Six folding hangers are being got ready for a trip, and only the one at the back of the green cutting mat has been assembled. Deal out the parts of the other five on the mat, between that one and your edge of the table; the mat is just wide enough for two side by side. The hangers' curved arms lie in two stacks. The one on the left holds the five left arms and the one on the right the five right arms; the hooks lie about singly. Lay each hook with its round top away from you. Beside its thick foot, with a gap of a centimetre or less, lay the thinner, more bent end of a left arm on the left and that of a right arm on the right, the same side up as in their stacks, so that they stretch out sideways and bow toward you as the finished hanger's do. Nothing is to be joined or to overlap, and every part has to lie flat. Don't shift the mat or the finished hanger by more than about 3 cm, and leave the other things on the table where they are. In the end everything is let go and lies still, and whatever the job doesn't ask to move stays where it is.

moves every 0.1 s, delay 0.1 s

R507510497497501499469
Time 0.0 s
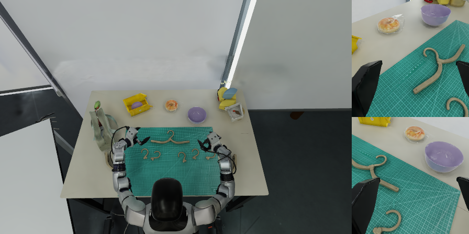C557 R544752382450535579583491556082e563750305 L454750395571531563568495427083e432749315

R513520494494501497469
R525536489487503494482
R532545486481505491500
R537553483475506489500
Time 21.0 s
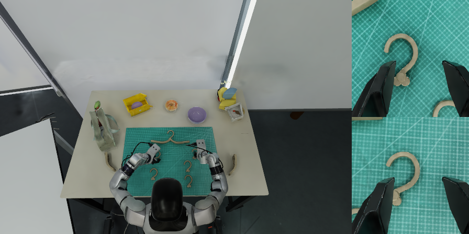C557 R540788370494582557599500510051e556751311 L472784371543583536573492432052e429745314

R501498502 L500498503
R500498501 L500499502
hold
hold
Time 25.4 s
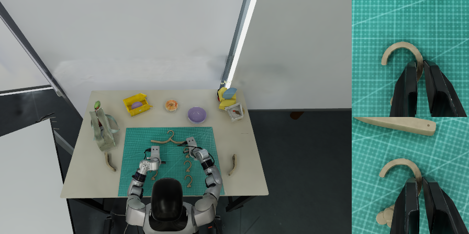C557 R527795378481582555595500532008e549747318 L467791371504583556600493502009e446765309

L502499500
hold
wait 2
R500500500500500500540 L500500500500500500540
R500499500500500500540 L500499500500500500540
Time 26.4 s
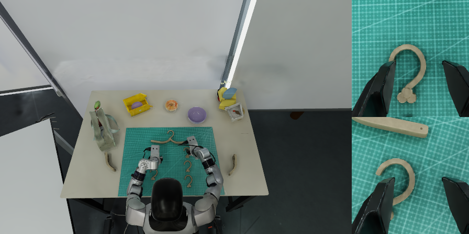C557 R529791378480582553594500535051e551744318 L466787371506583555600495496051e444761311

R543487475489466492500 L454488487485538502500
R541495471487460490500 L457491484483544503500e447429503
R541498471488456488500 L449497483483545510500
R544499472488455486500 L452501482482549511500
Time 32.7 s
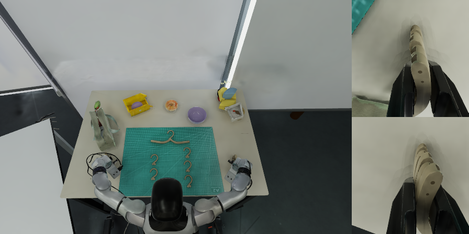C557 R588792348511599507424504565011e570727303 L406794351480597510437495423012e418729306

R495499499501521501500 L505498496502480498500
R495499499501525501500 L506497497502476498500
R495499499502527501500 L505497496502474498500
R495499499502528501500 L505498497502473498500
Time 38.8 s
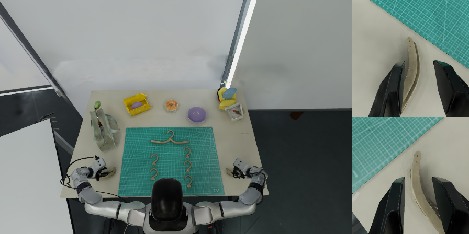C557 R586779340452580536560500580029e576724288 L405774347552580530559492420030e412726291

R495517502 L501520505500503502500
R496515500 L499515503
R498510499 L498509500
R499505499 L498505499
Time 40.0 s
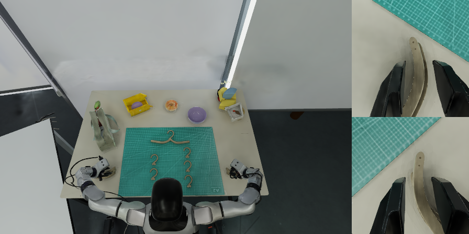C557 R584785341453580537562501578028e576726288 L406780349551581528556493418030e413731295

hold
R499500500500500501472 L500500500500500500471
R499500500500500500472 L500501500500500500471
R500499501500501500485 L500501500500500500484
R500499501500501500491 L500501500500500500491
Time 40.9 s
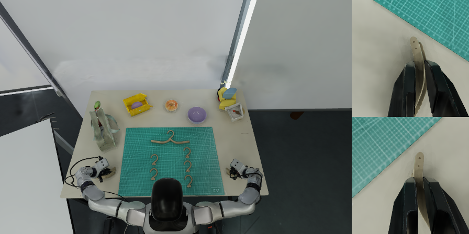C557 R584785341453580537562501578009e576726288 L406781349551581528557493418011e413731295

hold
hold
R500498501 L500498500
R500495501 L501496500
R500494500 L500494500
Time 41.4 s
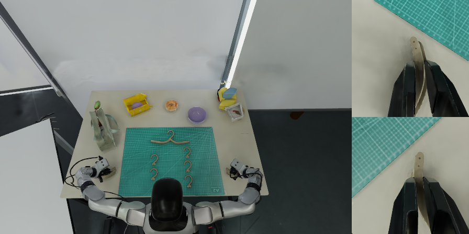C557 R584784341453580537562501578009e576726288 L406781349551581528557493418010e413731295

R500494500 L500493501
R499495501 L499494502
R499497501 L500495502
R500498501 L500496501
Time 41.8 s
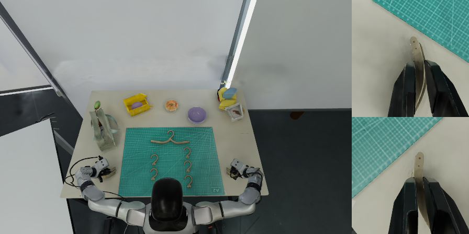C557 R584783341453581536562501578009e576725288 L406780349551581528556492418010e413731295

L500496501
L499496502
L498497501
L499497501
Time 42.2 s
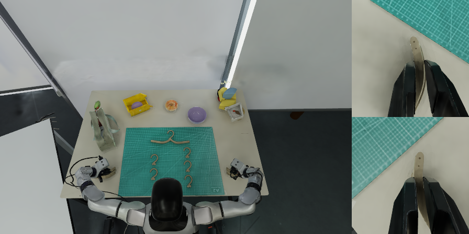C557 R584783341453580536562501578009e576725288 L406779349551581528556492418010e413730294

L500498501
hold
hold
hold
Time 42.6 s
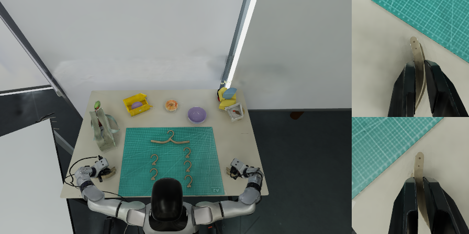C557 R584783341453580536562501578009e576725288 L406779349551581528556493418010e413729294

R500494500 L504491502
R500487500 L509481502
R492486503 L532484507501502500491
R483490506 L553494511501503500491
R471498511500497501491 L573504514502506499491
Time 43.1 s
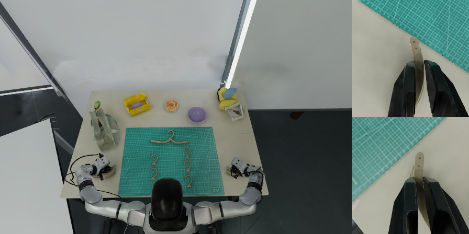C557 R584779342453580537562500578009e576723288 L411773350550581530557495418010e412724291

R463503515500495501491 L580507515502507500491
R457508517499493500491 L583507516503508500491
R454510518499493499491 L582505516504508501491
R453511518499492499491 L583506515505508500491
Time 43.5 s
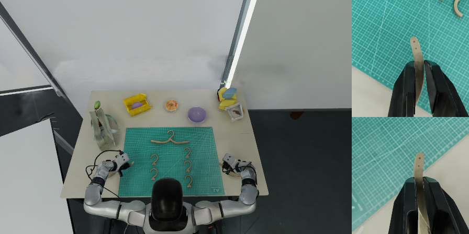C557 R571779348450579535558501581009e575722290 L438775356553580528551497414010e413722292

R453510518499492499491 L581505515505508501491
R453510518499491499491 L580504515505508501491
R454510519499492499491 L580503515504508500491
R455510518499492498491 L579503515504507500491
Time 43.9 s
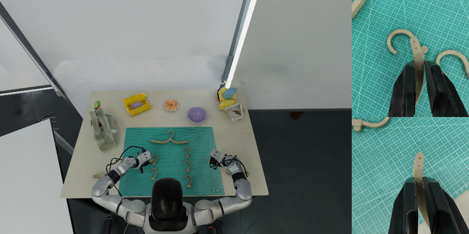C557 R554782356447579530551502586009e573727297 L467777361555579528542503409010e418729304

R456511517499493498491 L578503515504507500491
R463512515500495498491 L573504516504505500491
R468513513500496498491 L569506515503504500491
R480513510501498498491 L551510512503502500491
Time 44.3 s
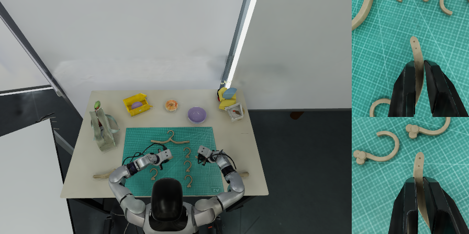C557 R540786362445580525544503590009e569733305 L495779365557578526534506406010e432737319

R485512507 L535512510503502500491
R492507505 L516507508503501501491
R494503502 L511501504503502500491
R496500501 L507496501
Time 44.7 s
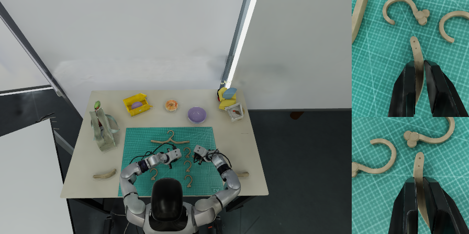C557 R536789364446581525545502590009e566735309 L505784368556578526535507406010e442741324

R495499500501497500491 L509494500502502498491
R495499500501497500491 L509494499502503498491
R495499501 L509493499502503498491
R496499501 L507494499502502499491
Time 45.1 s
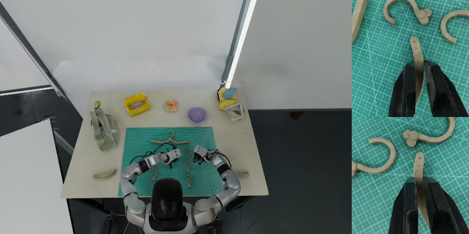C557 R536789365446581525544502590009e566736309 L505784368556578527534507406010e442741324

R497499501 L504496500
R498499501 L502497500
L501498500
hold
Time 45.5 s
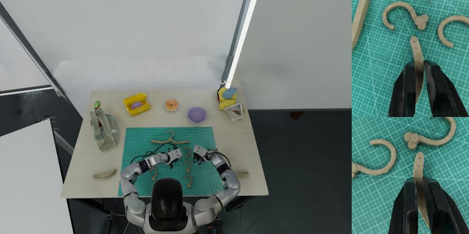C557 R535789365446580524543501590009e566736309 L506783368557577527533508406010e443741324

hold
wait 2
R499504500 L503505500
R498508501 L506509500
R498511502 L507512501
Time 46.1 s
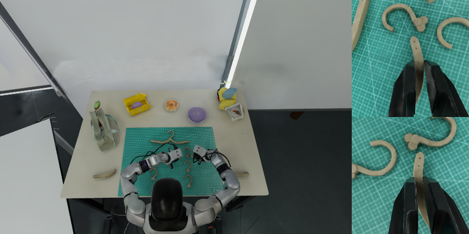C557 R535790365446580524542501591009e565736309 L508783368558577527533508406010e443741324

R499514501 L505516502500498501491
R499512501 L504514502
R499510500 L503512501
R500506500 L499509501
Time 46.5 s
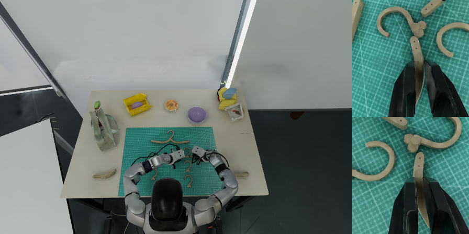C557 R533793366445580524542501591009e564738310 L510786369557577528534509406010e446743325

R501504499 L498507499
R501503499 L498505499
R501503499 L498504499
R501503498 L498504499
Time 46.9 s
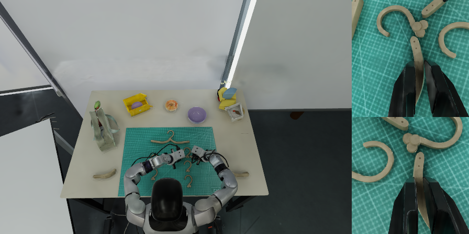C557 R533794366446580524542501591009e564739311 L510787369557577528534509407010e447744324

R501502498 L498504499
R501502498 L498503499
R501501499 L499502499
hold
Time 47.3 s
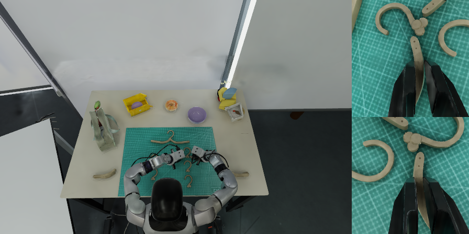C557 R533794366446580524542501591009e564739310 L510788369557577528534509406010e447744324

hold
hold
R500500500500501500540 L500500500500500500540
R501500500500501500540 L500500500500500500540
R500494500500501500533 L497490499500500500534
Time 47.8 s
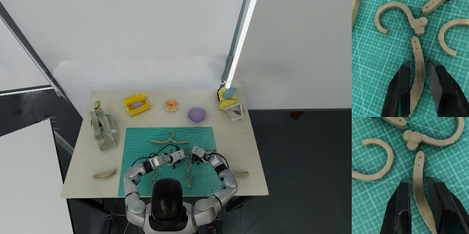C557 R534794366446581524543501590028e564739310 L510788369557577528534509406028e446744324

R499487501500500501513 L494480499500500500515
R504482498 L475478493498498499500
R509479497501500501500 L460481488498497498500
R520482491501502501500 L442487483497496499500
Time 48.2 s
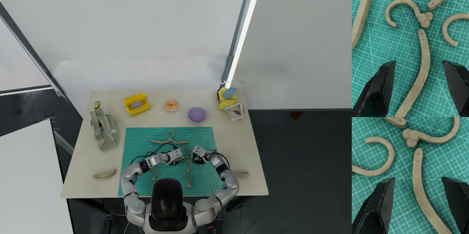C557 R536791365447581525544501590051e565737309 L503783369555578530536510407052e441741323

R526486487 L440490479496497498500
R533488483501503501500 L438490479496496498500
R534489483502503502500 L440489480496495497500
R536489483502503502500 L440489481496495497500
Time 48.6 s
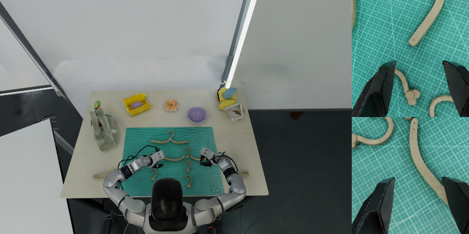C557 R548787359449582526547501588051e571732302 L477782363552580530543506410052e423736311

R535488484502503502500 L438490482496494496500
R537488484502504502500 L437490484497494497500
R540489484502505502500 L435490486498493497500
R540489484502505502500 L433489488499493498500
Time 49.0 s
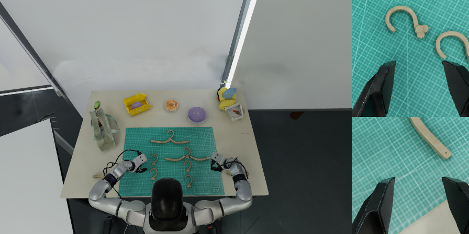C557 R561785351450581529551502586051e574727293 L453780356551581529551499414052e414727296

R541489485502505501500 L431490487499493498500
R541489485502505501500 L429490487498493498500
R540490485502504501500 L427492486498492499500
R536491487502504500500 L428492486498492499500
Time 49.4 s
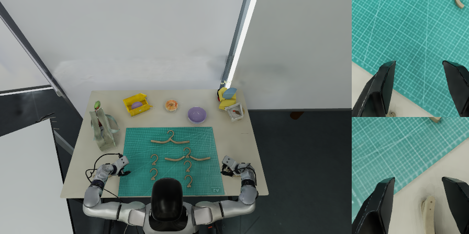C557 R575783344450581531556503583051e576724289 L429778351550581530556495417052e412722288

R533492489502503499500 L430492486499493499500
R526493491502503499500 L443493489499494500500
R521495493 L455495491499495500500
R512497495 L472497493500496501500
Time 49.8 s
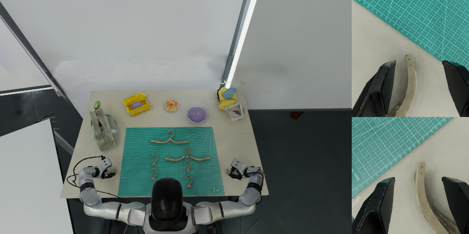C557 R584781340451580534558501582051e576725288 L409776348550581530560493420052e412724289

R508498498 L484498496500497501500
R504499498 L491497497
R504499499 L493498498500497501500
R503499499 L494498498
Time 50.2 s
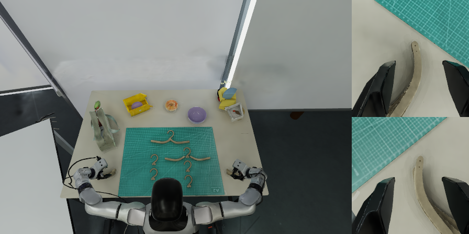C557 R586780339451580534558501582051e576725288 L405776347550581531561492421052e412727290

R504499499 L494498499
R503500499 L495498499
R503500499 L496498500
hold
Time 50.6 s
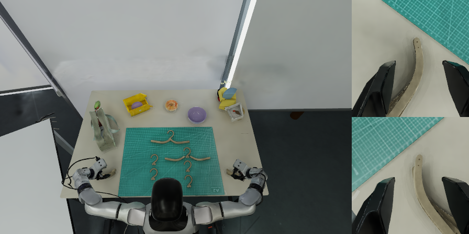C557 R586780339451580535558501581051e576725288 L404776347549582531562493422052e412726290

hold
hold
hold
R496508504500501500477 L504510501500501500476
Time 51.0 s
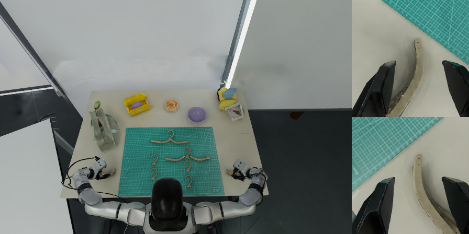C557 R587780339451580535559500581051e576726288 L404775347549581532562493422052e412727290

R492517507500503500477 L509520503500501500476
R493523506499502500487 L509524503500502500486
R495522502 L507524500
R499515500 L502516499
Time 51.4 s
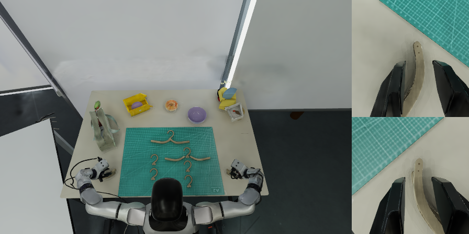C557 R584785341451580536560501580028e576727288 L406780348550580533562493422029e412729291

R501505500 L500509498
R501502499 L500505498
R500502500 L502504499
R499502500 L502504498
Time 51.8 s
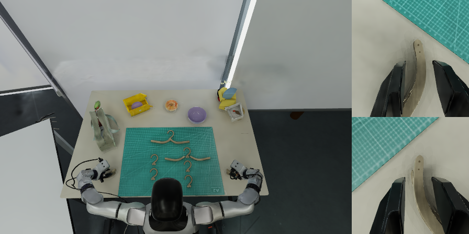C557 R585787341452580536561501579028e576729289 L406783348549580533562494422029e412731291

R499502500 L502504498
L501503499
hold
hold
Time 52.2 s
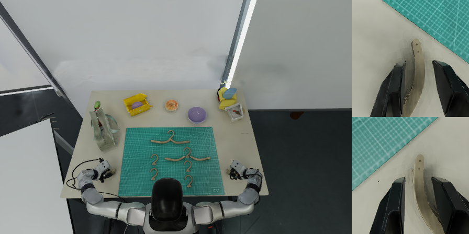C557 R585788341452580536560501580028e576730289 L406784348549581532562493422029e412731291

hold
hold
R500500500500501500471 L501499500500500500471
R500499500500501500471 L501499500500500500471
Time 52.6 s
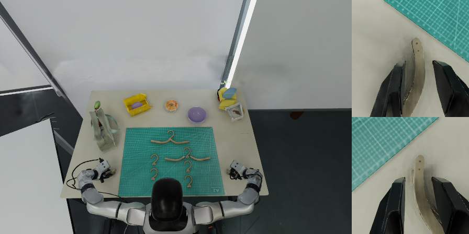C557 R585788341452580536560501580021e576730289 L406784348549581531562493421023e412731291

R500499500500500500485 L501499500500500500484
R501499499500501500491 L498499500500499500491
R497490500500501500491 L498493500500500500491
R491481501500500501491 L499488500500500500491
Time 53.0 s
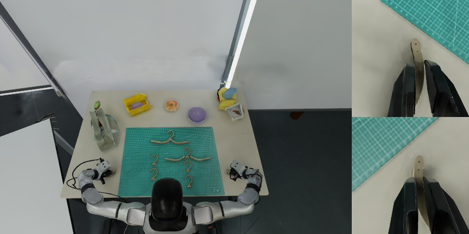C557 R585787341452580536561501579009e576728288 L407784348549581531561493421011e412730291

R468483504500499501491 L506486502
R446492506500498501491 L514486504500501500491
R426499506500496501491 L527491508501503499491
R418503507499495501491 L537495510501505499491
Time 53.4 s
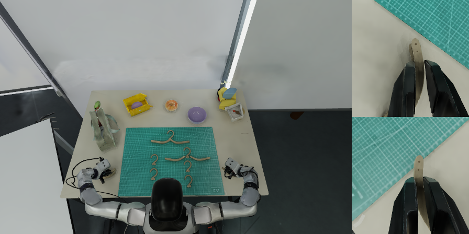C557 R574782342453581535560500580009e576722287 L408780348549582530561493421011e412727290

R415502508500494501491 L545499511501507499491
R417502507500495500491 L548500512500508499491
R419503505499495499491 L549502512500509500491
R420503504499494499491 L549502512500510500491
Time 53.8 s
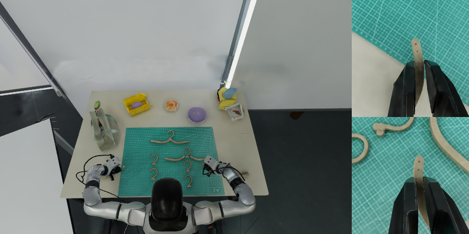C557 R544783347449579533556501583009e574724291 L423779351552581527555493417011e412724290

R423503504499494498491 L551502511500510500491
R425503504500495498491 L551501511501510500491
R425504504500496497491 L549501511501509500491
R426504505499496497491 L547502511501508500491
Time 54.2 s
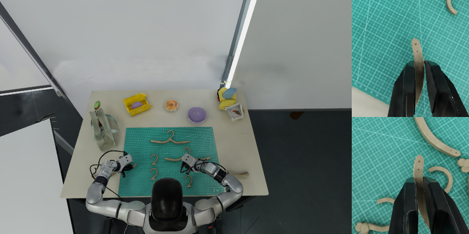C557 R515784350446579529549502587009e566736307 L440780354554582521546492411011e413726294

R430505506500497497491 L540504510501507500491
R434505508500498498491 L534506508501505500491
R450510507 L523507507501503500491
R466513508 L517509505
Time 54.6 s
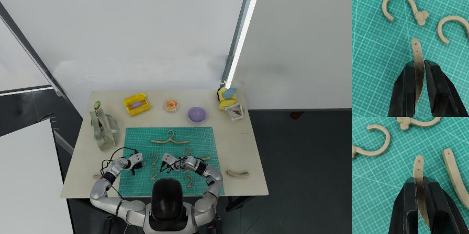C557 R490787352446581525546503589009e547743321 L453783357555582517540492409011e415730299

R484508509503500499491 L510505503
R490500506504498500491 L507500503
R494494503504498501491 L504498502
R493493501503498502491 L504498502
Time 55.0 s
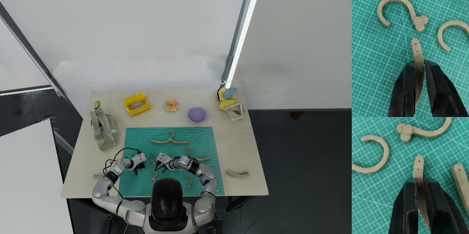C557 R486791354449582526547502588009e540745323 L455785357555582516540492409011e415732301

R493493501503498502491 L505497502
R493493501502498502491 L505497502
R494494501502498501491 L504497502
R496495501 L503497502
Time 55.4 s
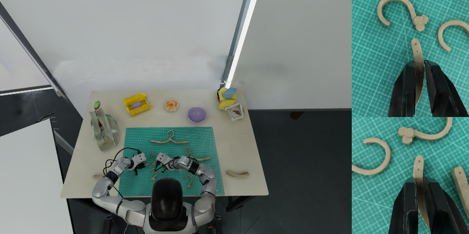C557 R485790354448581526546501589009e540745323 L456785358555582516540492409011e415732301

R498497500 L503497501
L502498501
hold
hold
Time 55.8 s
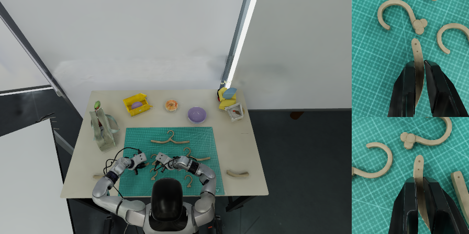C557 R484789354447581526545501589009e540744323 L456784358555582517539493408011e416732301

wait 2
R497504500 L501505500
R495509500 L502509501500501500491
R494512502 L503512501
R495514502 L502514500499502500491
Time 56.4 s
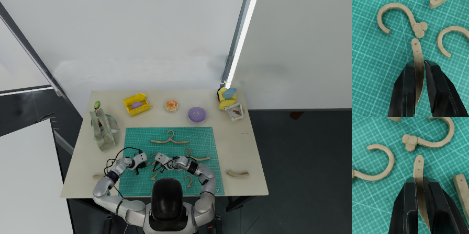C557 R482790354447580526545500589009e539745323 L458785358556581517538493408011e416733302

R496513501 L501513499
R497512501 L502511498
R499508501 L500507497
R501506500 L500505497
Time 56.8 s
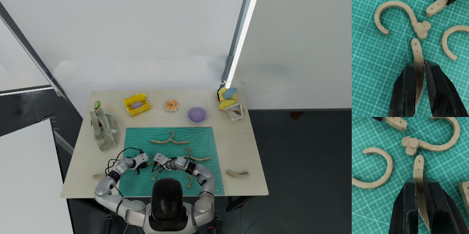C557 R481793355447580527545500589009e537746323 L459788359556581516537493407011e417735303

R502504499 L499504498
R501504499 L499504498
R501504499 L499504497
R501503499 L499503497
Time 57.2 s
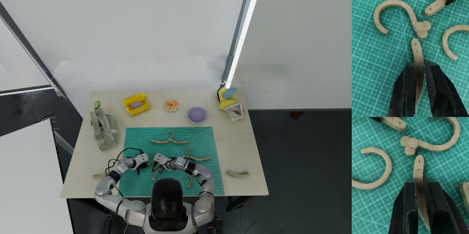C557 R481794355447580527545500589009e537746323 L459789359556581516537493407011e417736303

R501502499 L499502498
R501502499
hold
hold
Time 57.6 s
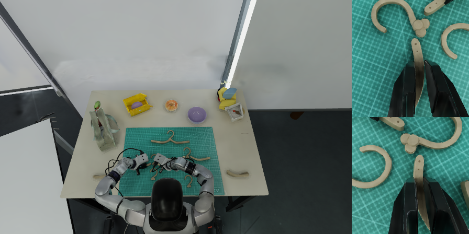C557 R481795355447581527545500589009e537746323 L459789359556581516537492407011e417736303

hold
hold
R500500500500500500540 L500500500500500501540
R500499500500500500540 L500500500500500501540
R503490499500500500534 L500495500500499500534
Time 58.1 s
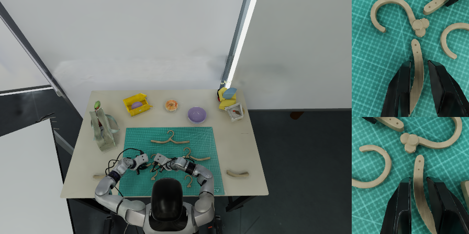C557 R481795355447581527546500589028e537746323 L459789358556581515536492407028e417736303

R506480499500500500513 L500488501501499500514
R525478496 L496483500
R541481494500501501500 L493481499
R559488491500502501500 L482484496500497498500
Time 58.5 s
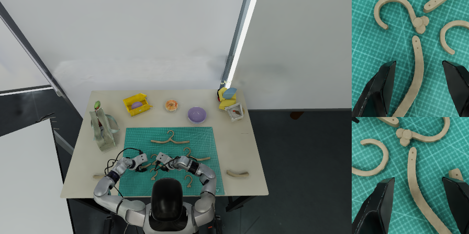C557 R488790355449581528547500588051e543744321 L456787358554583516537494407051e416734302

R561491487500501502500 L475487494500496498500
R564491487500501502500 L467490492500495498500
R563489490502501503500 L463492491501494498500
R564489492502501503500 L460492492501492498500
